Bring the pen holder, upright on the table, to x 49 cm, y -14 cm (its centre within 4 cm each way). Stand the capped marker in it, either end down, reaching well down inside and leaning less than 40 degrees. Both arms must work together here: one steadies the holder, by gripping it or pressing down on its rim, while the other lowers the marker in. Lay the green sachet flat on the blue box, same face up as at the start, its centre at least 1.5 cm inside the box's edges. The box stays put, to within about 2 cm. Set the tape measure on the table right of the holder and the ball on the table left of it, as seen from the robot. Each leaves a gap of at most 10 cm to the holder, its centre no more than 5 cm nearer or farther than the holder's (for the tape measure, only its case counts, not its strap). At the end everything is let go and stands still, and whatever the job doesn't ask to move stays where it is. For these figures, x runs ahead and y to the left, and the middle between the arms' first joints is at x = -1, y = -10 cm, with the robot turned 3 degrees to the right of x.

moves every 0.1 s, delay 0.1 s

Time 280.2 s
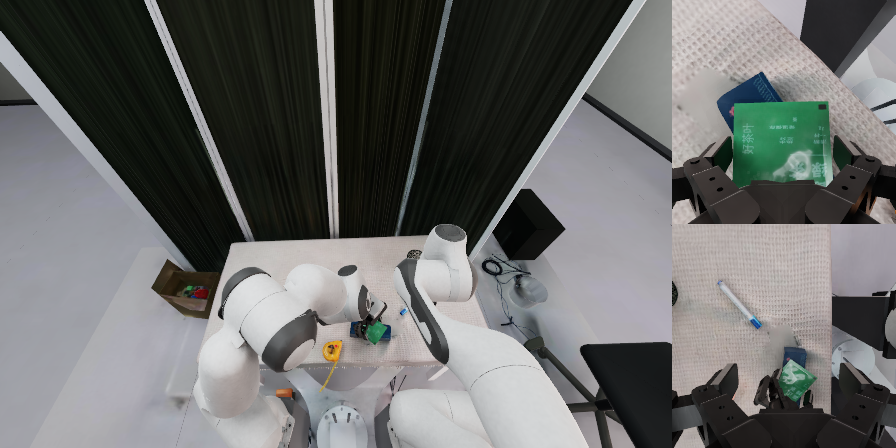C550 R567709345501600497495497400085e558620229 L532770339531591471433499426085e465625300

hold
L499497500
L499496500
R496505504 L499490500
R491510508 L499484500
R482520516 L493475500
R473530524500499500500 L486466499501500501500
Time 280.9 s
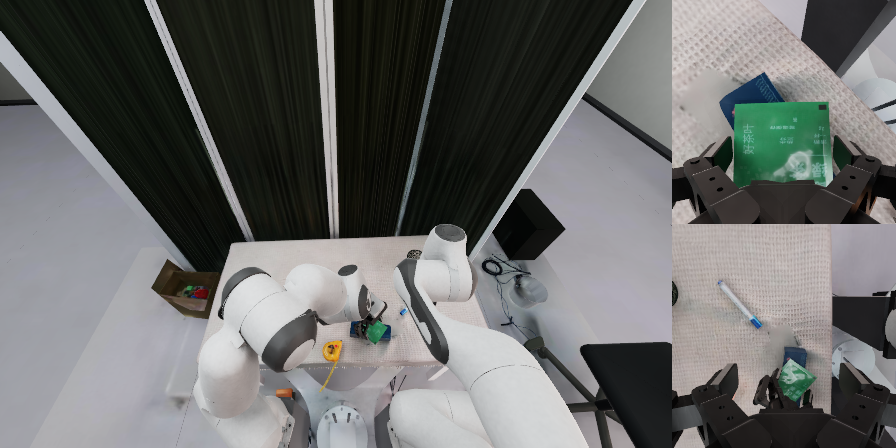C550 R566709345501600497496497400085e558620230 L533769340531591471433499426085e464624300

R461544533 L470459500502500503500
R454554539499499501500 L453456500503499505500
R448561544 L431457499504499507500
R446565547498499502500 L416459498505499509500
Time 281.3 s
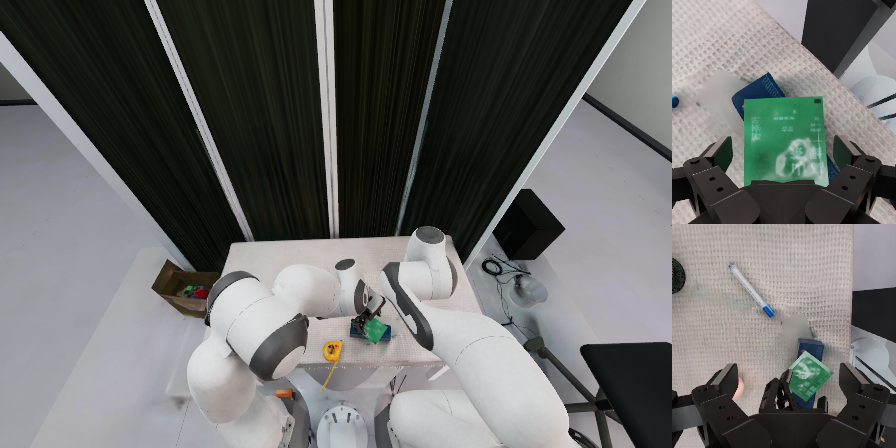C550 R557719353502600500498500400085e559616240 L529761342531591473432501427085e459621295

R445565550498499502500 L405463497505498510500
R444564552 L400466496506498510500
R444563553499499502500 L399468494506498509500
R445563553 L400470493506498509500
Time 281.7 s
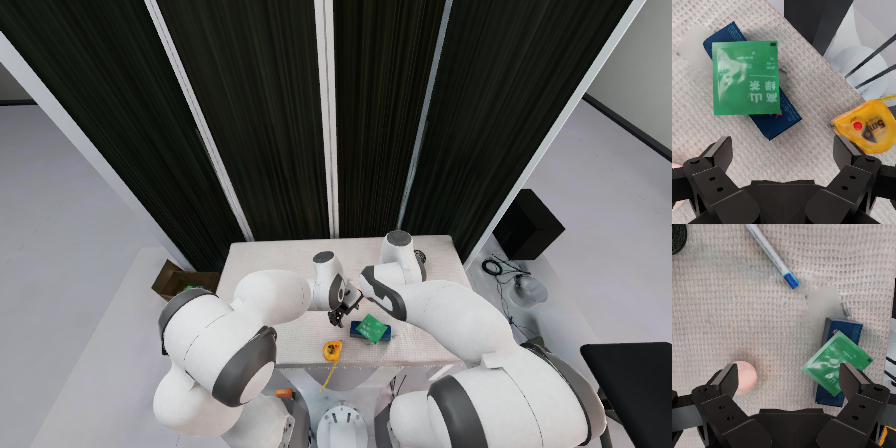C550 R542736365502600500500500400085e557613264 L505753346524595479432500427085e446615284

R450561549 L401470493506498509500
R457559545499499501500 L403471494507498509500
R466551537 L404472494507498508500
R473544531 L405473494507499508500
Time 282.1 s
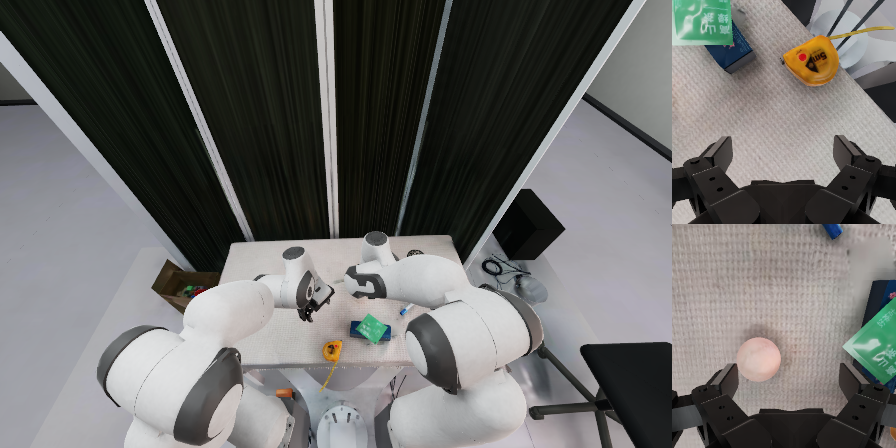C550 R529753377500600500501500400085e554617288 L477745349516598485433499426085e435613270

R481533522 L406474493507500508500
R487524516 L407475493507501508500
R492515511 L410476493507501508500
R495508508 L413477493507501507500
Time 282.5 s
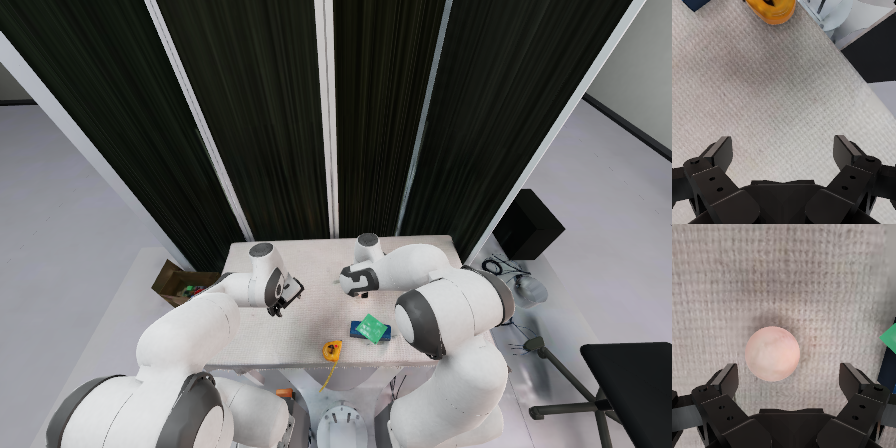C550 R524762382499600498501498400085e553622300 L449738352509599491434499425085e430614257

R496505507 L424480493506501507500
R496504506 L434483492505501506500
R497504506 L450487491504501505500
R497504505 L462489491503501505500
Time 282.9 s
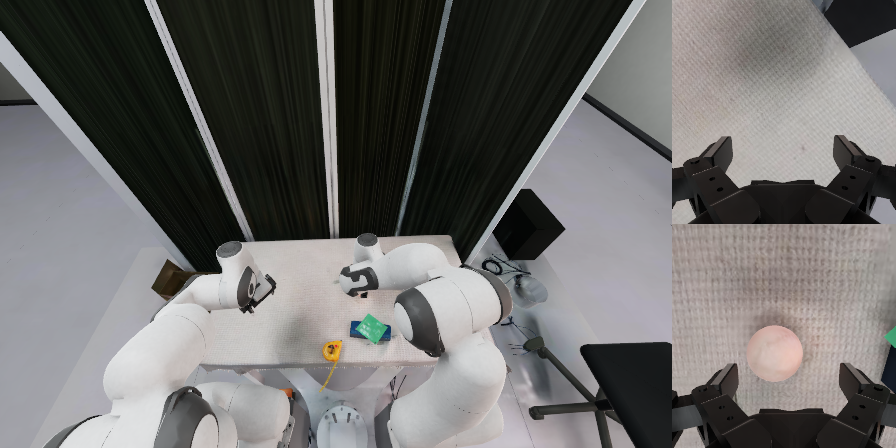C550 R523763382499600499501499400085e553622301 L426732354504600498434501425085e430615249

R497505505 L477492492502501504500
R497505504 L487494492501501503500
R499504503 L492495492
R500503502 L494496492
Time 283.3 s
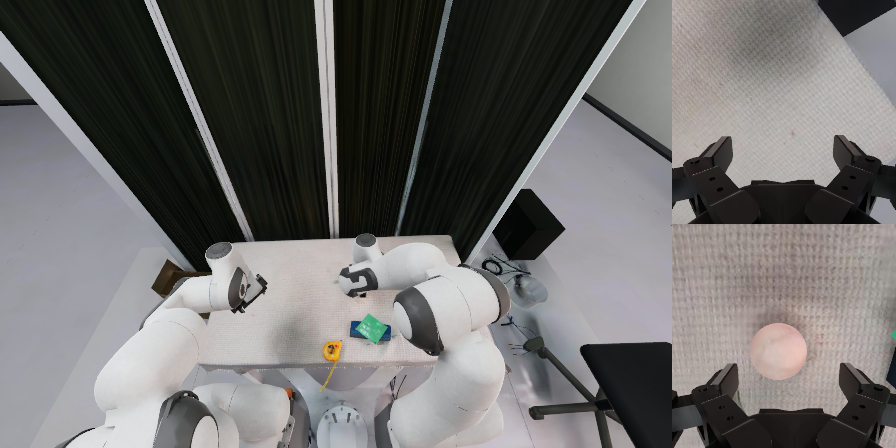C550 R522764383500600500501500400085e552623302 L420731354502600500434501425085e430616247

L494496492
L494496492
R501498500 L495496492
R501498499 L498497493
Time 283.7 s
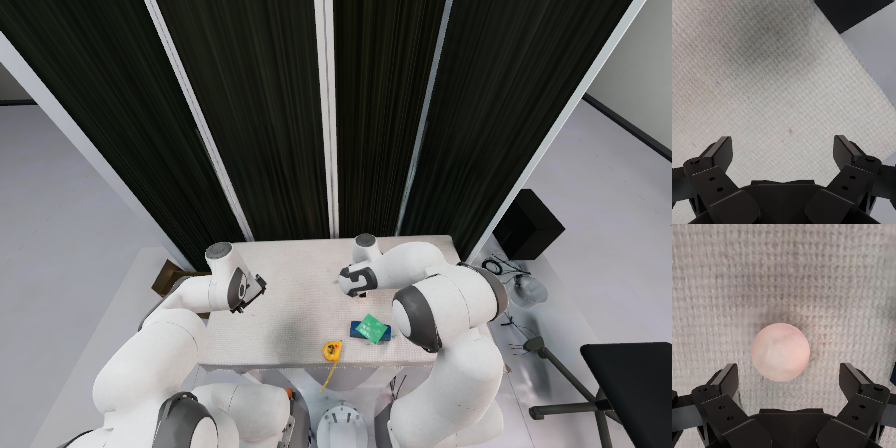C550 R523764384500600499501499400085e552623303 L418731353500600500433500426085e430616246

R500498499 L500499495
R500498499 L502502496
R500498499 L503503497
R501498499 L502503499
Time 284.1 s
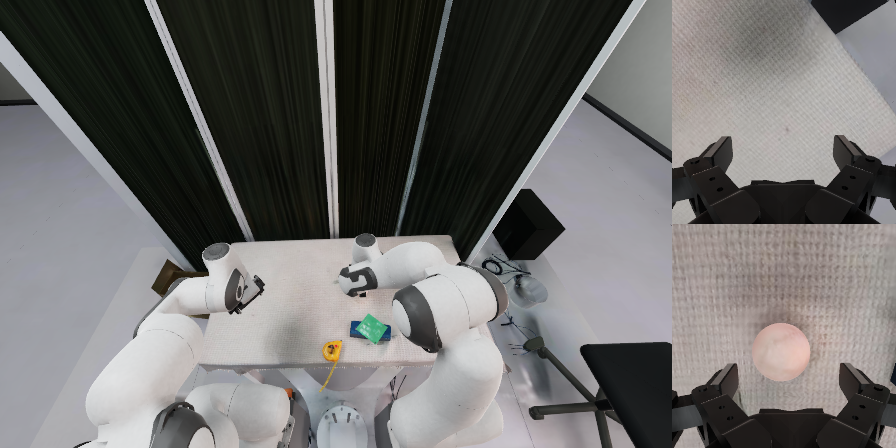C550 R522764384500600499501499400085e552623303 L418729352500600500433500426085e429617244

R501498499 L501502501
R501498499 L501501502
R501498499 L501500503
R501498499 L501500503
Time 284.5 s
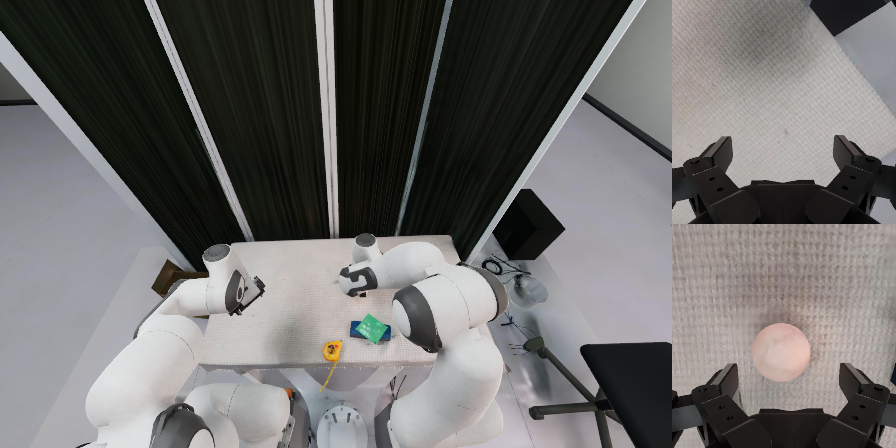C550 R523764384500600499501499400085e552623303 L418730351500600500433500426085e429617243

R501498499 L501500503
R501498499 L500500503
R500498499 L500500502
R500498499
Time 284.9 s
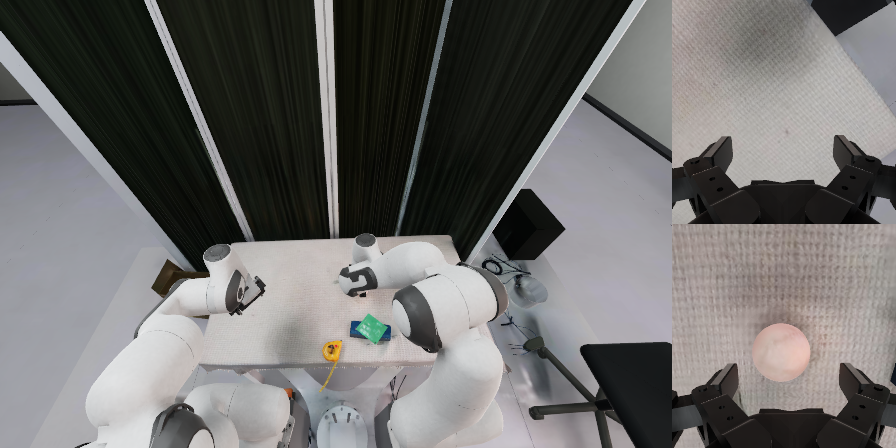C550 R523764384500600499501499400085e552623303 L418730351500600500433500426085e429617243

R500498499
R500499498
R500499498
R500500498
R501500498
R501501499
R502502500
R503505503
R504507505
R504514505
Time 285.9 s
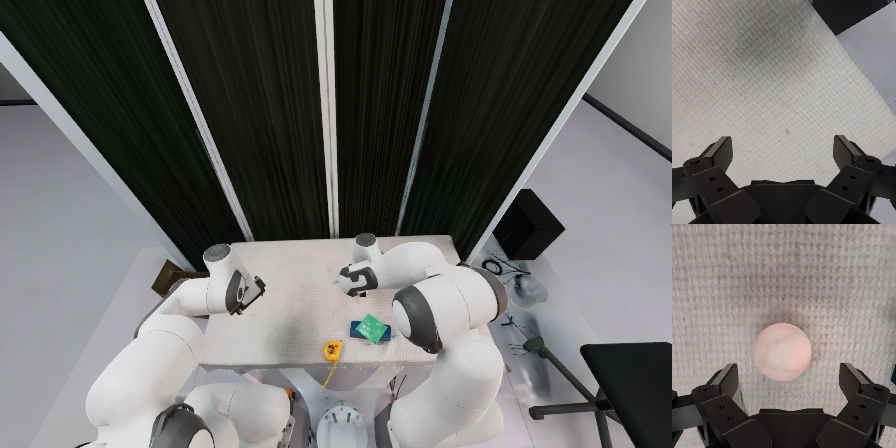C550 R523764384500600500501500400085e552623303 L418730352500600500433500426085e429617243

R503520506
R501529505
R499537505
R497539506
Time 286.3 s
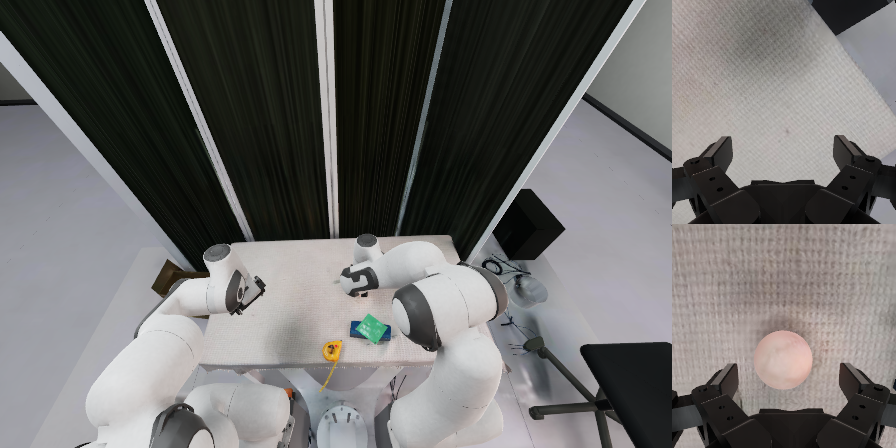C550 R524766384500600500501500400085e552624304 L418730352500600500433500426085e429617243

R497537506
R496528506
R496519508
R496513509
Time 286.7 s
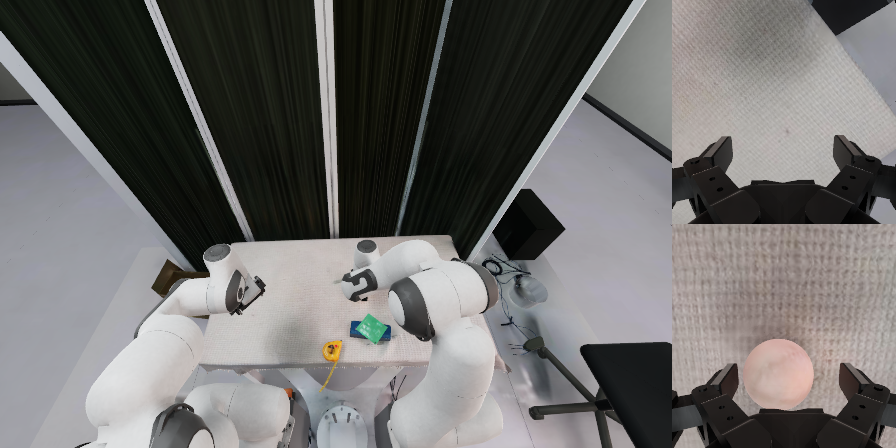C550 R525773383500600499501499400085e552627309 L418730352500600500433500426085e429617243

R497510510
R497510510501500501460
R497510509501500501460
R497510508501500500460
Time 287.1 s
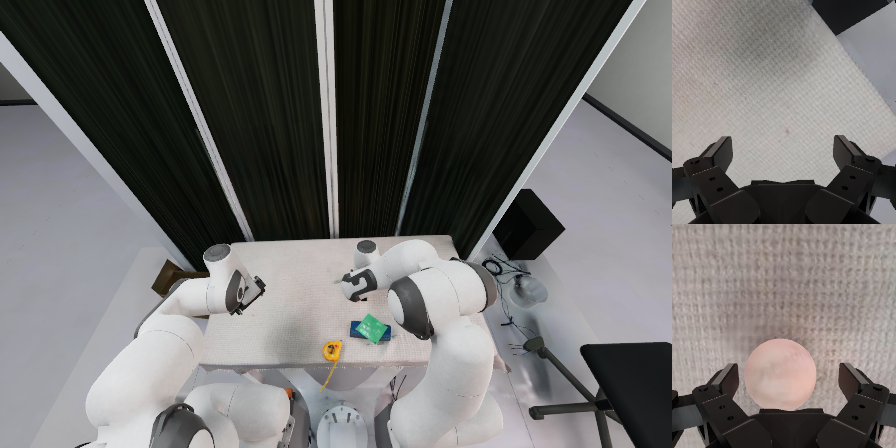C550 R524774384500600500501500400077e552628310 L418730352500600500433500426085e429617243

R498509505500500500460
R499506503500500500460
R499503501500500500460
R499502501500500500460
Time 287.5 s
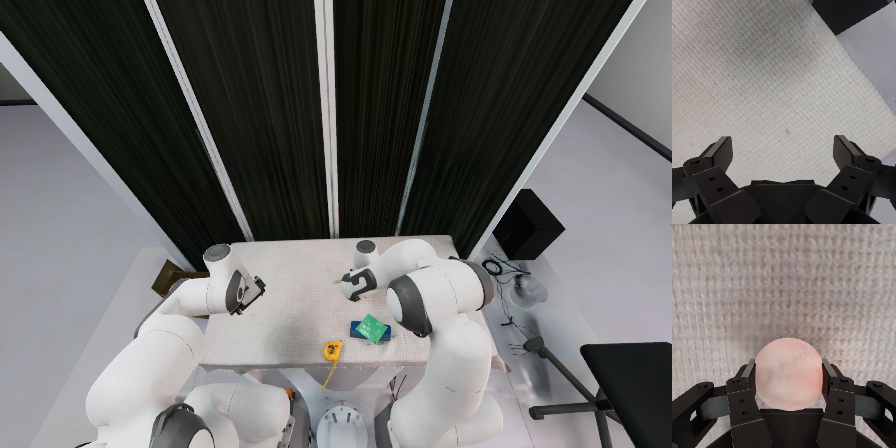C550 R524775385500600500501500400049e551629311 L418730352500600500433500426085e429617244

R500503500500500500460
R500503500
R500503500
R500503500
R500503500
R500503500
R500503500
R500502500
R500498500
R499494500
R493488501
R488483501
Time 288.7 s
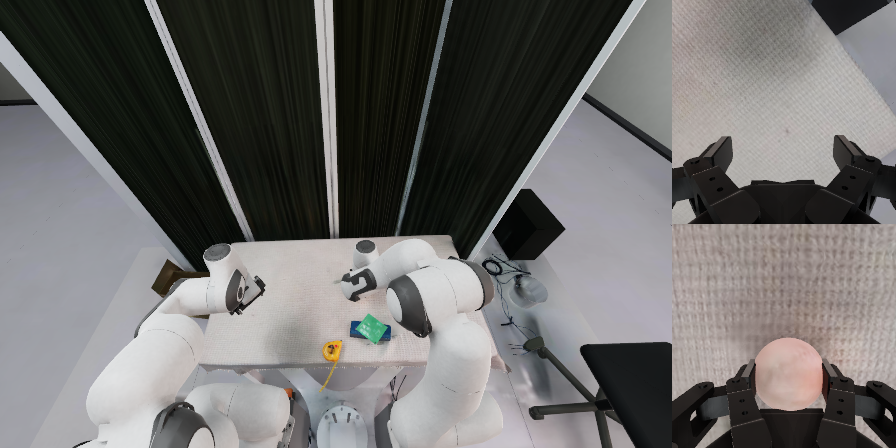C550 R524775386500600500501500400049e551629311 L418730352500600500433500426085e429617244

R474478501
R462474500
R445475499
R432476499
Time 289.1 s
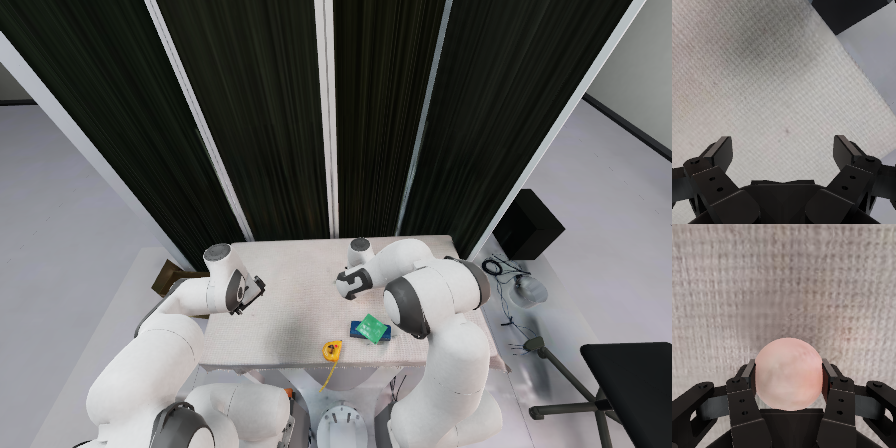C550 R517772388500600502501502400049e549629311 L418730352500600500433500426085e429617244

R423482500
R419488502
R426496503
R435501505
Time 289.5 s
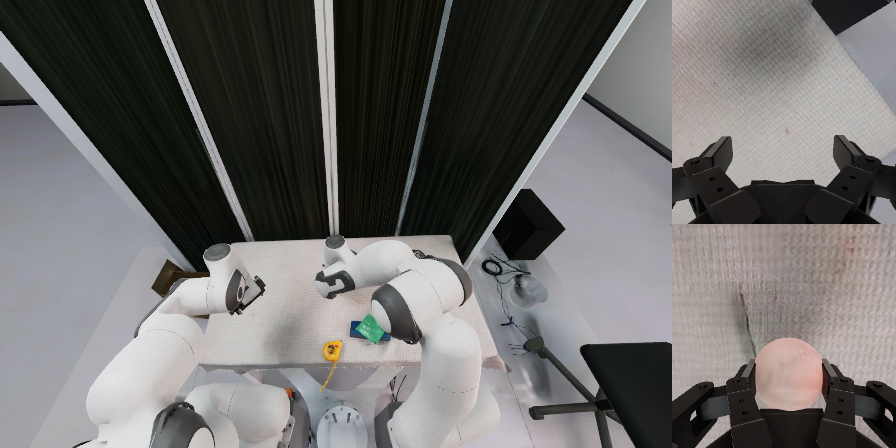C550 R493768388500600502501502400049e542631311 L418730352500600500433500426085e429617244

R450505505
R462506505
R478506504
R488504503
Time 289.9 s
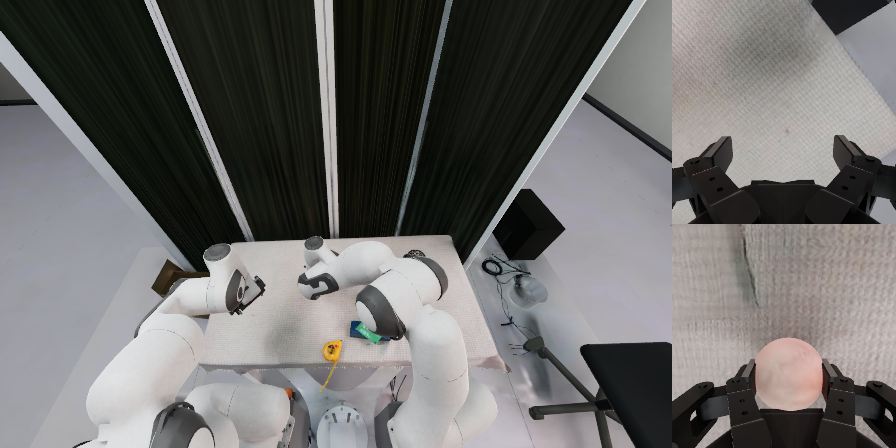C550 R477772389499600502502502400049e534637315 L418730352500600500433500426085e429617244

R496501501
R499498500
R500496500
R500497499
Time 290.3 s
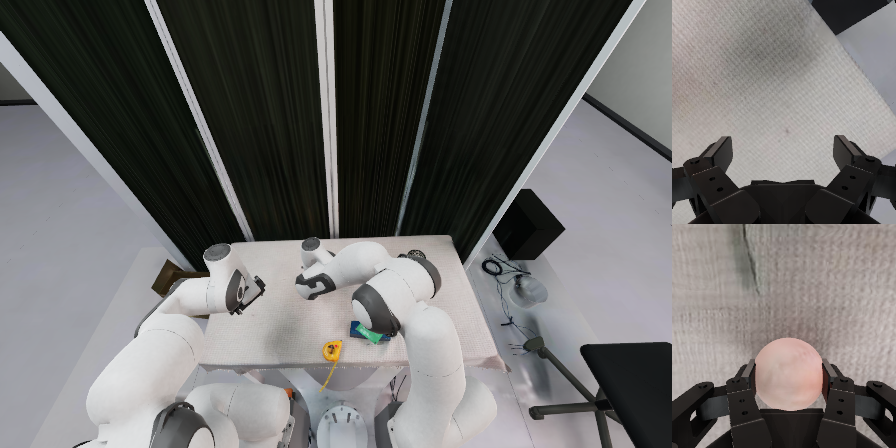C550 R475775390500600501501501400049e533640318 L418730352500600500433500426085e429617244

R500497499
R500497499
R500498499
R500498499
R500498499499500500536
R500499499499500500536
R500499499499500500536
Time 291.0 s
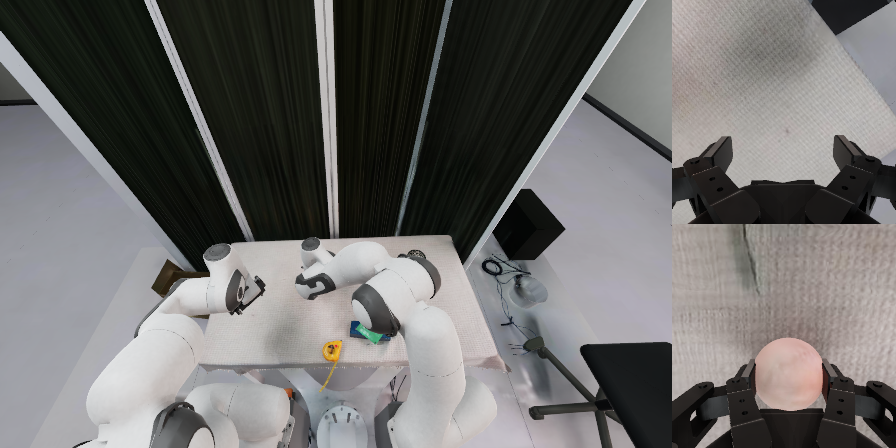C550 R475775390500600501501501400053e532640318 L418730352500600500433500426085e429617244

R500498499499500500529
R500496499499500500516
R500494500
R500494499
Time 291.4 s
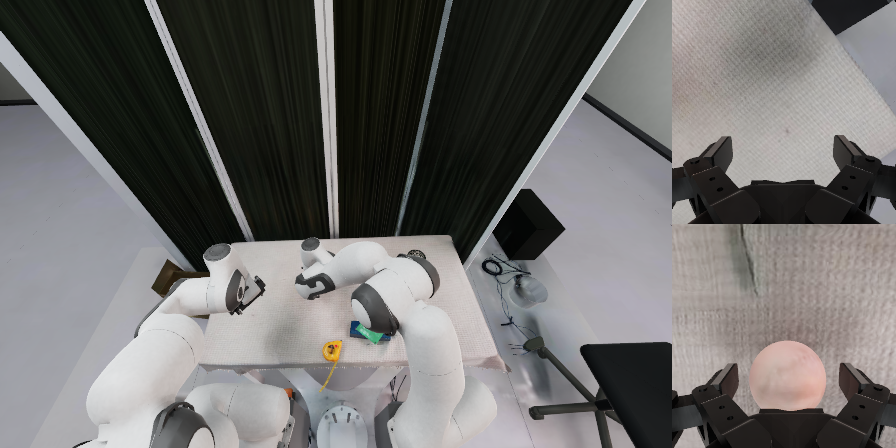C550 R475776390500600500501500400085e532641318 L418730352500600500433500426085e429617244

R500495499
R501496498
R502497498
R502497498
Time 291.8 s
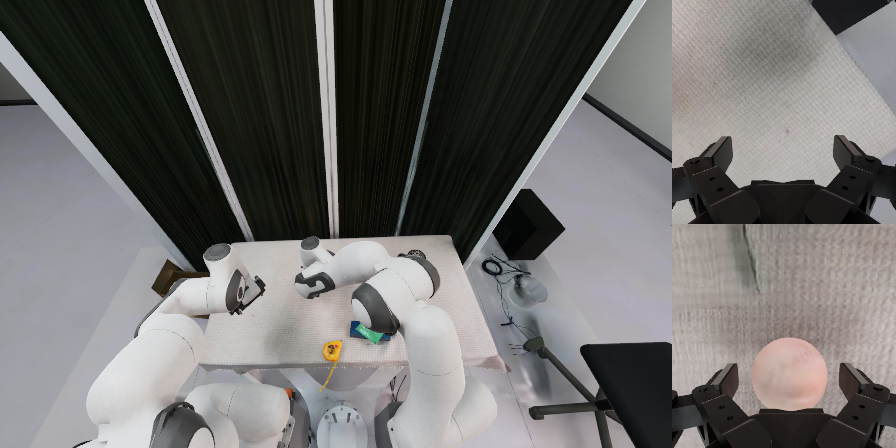C550 R475775390500600500501500400085e532640318 L418730352500600500433500426085e429617244

R502497498
R501497498
R501497498
R501498498
R501498498
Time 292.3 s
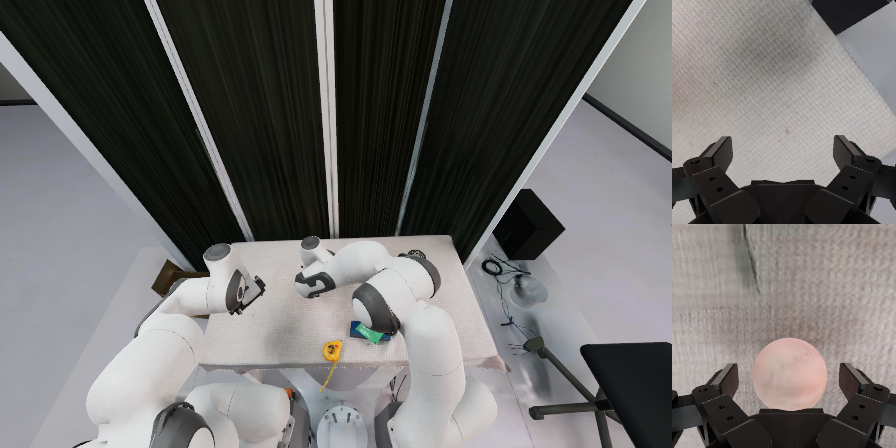C550 R475775390500600500501500400085e533640318 L418730352500600500433500426085e429617244

R501499497
R501500497
R501501498
hold
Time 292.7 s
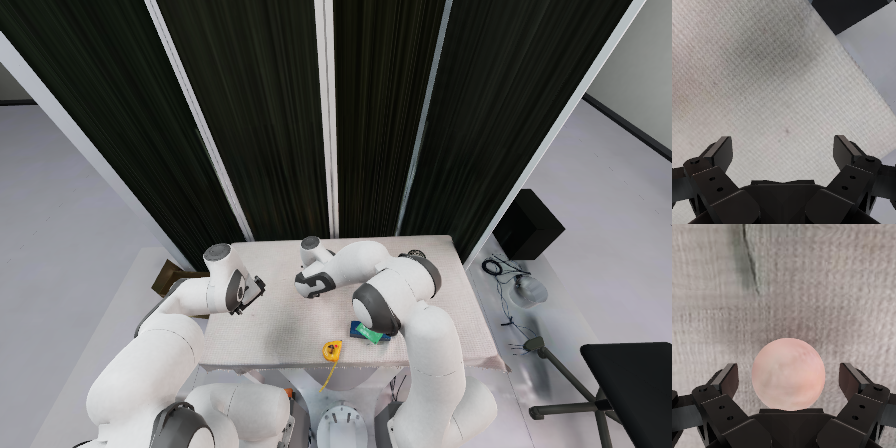C550 R475774390500600500501500400085e533640318 L418730352500600500433500426085e429617244

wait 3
R499496501
R499492501
R499481500500497501500
R500472500500495501500
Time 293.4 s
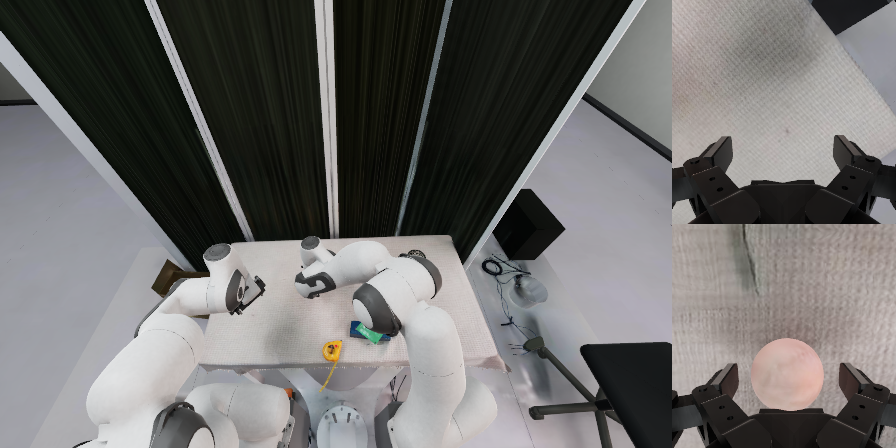C550 R475774390500600500502500400085e533639317 L418730352500600500433500426085e429617244

R501460496500490500500
R502451492499486500500
R505450482499480500500
R507452473499475500500
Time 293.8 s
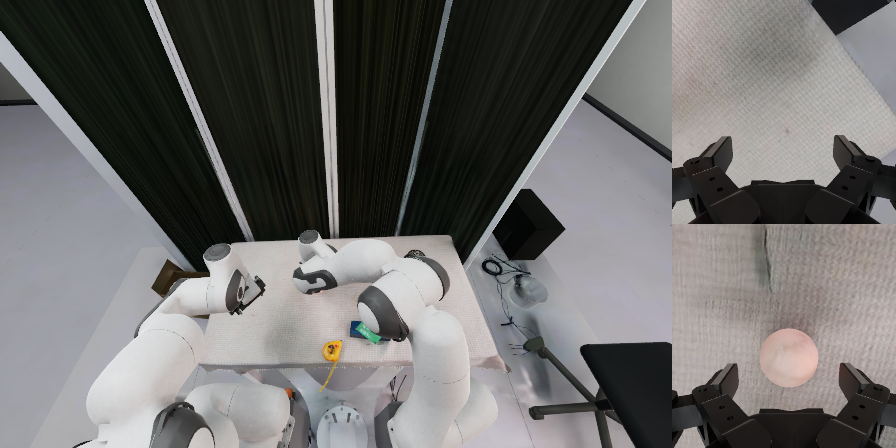C550 R475763390500600501514501401085e536634313 L418730352500600500433500426085e429617244

R511464458499471501500
R514475446498469500500
R517490433498468500500
R519500425499467500500
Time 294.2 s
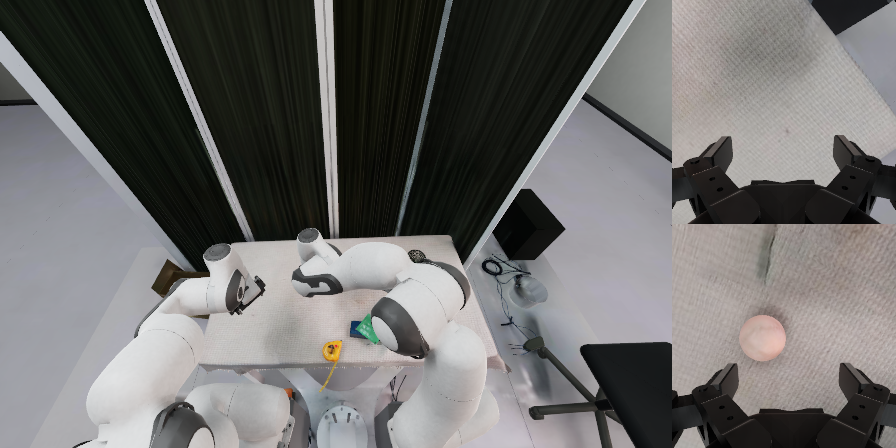C550 R476751379500600500544500410085e541625303 L418730352500600500433500426085e429617244

R520507420500467501500
R521509419501467502500
R522508420501467502500
R522507422502467502500
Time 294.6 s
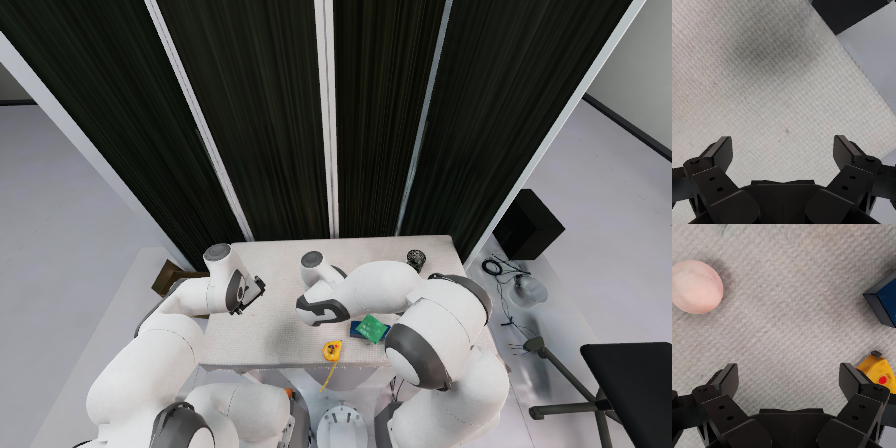C550 R481754355501600498574498432085e544619290 L418730352500600500433500426085e429617244

R520508430502469502500
R517510436503471502500
R512513448503475502500
R507516457503479502500
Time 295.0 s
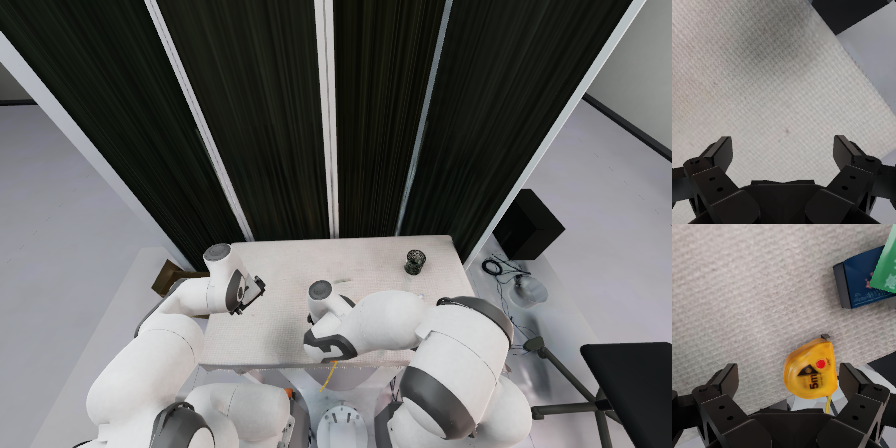C550 R488759332502600498592498461085e546615276 L418730352500600500433500426085e429617244

R502518471502485502500
R498519482501489503500
R494516493501494503500
R491515499500497502500
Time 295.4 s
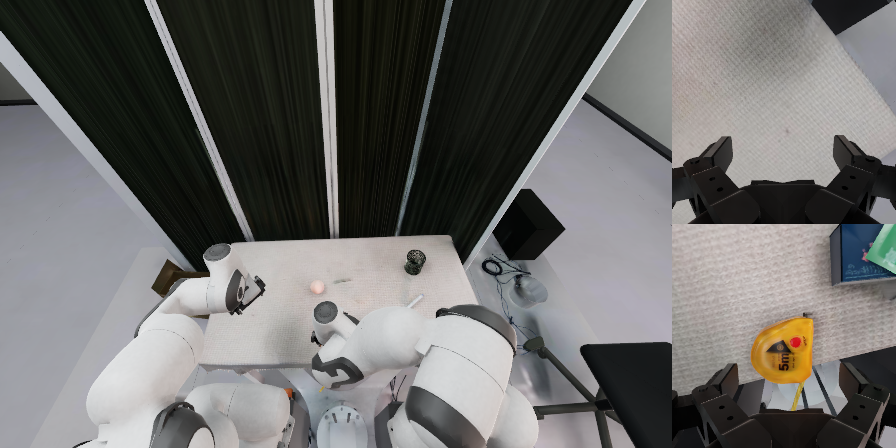C550 R492764322502600500597498476085e546614272 L418730352500600500433500426085e429617244

R489512501
R487510503
R487508504
R488507505
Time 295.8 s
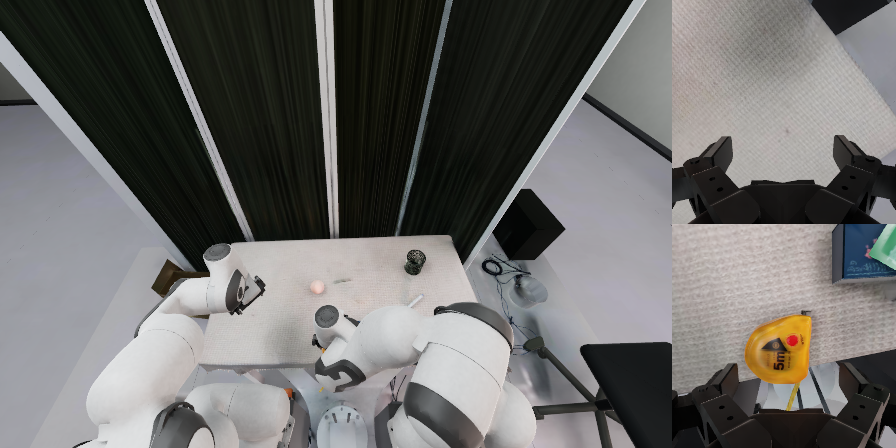C550 R492766321502600500598498479085e545615274 L418730352500600500433500426085e429617244

R488506505499501503500
R488506505499501503500
R489506504
R492505503
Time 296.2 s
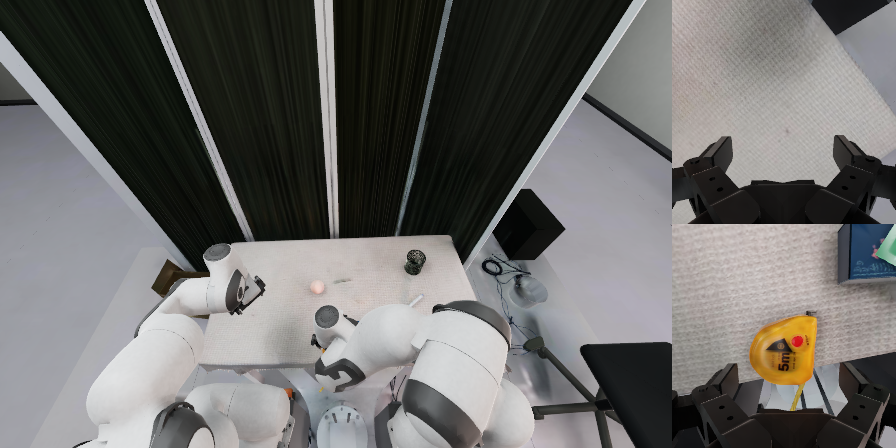C550 R491766321501600501598500479085e545615275 L418730352500600500433500426085e429617244

R495504502
R498502501
hold
R501498500
